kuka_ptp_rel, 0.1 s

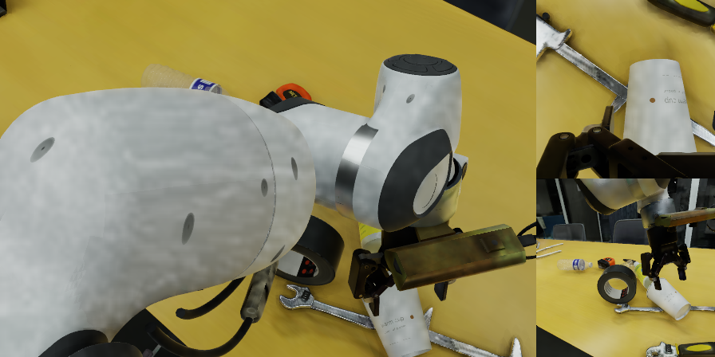R joints 4 -2 -9 -133 -22 120 -49, 451 -111 87, -20 -30 -93, -84 55 0, 88. Camera 124 -171 796, 41 38 -83, 69 -73 0

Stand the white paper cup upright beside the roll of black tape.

PTP_REL {A1 0.05, A2 0.83, A3 0.04, A4 -0.50, A5 -0.13, A6 1.39, A7 0.49}
GRIP(88.1)
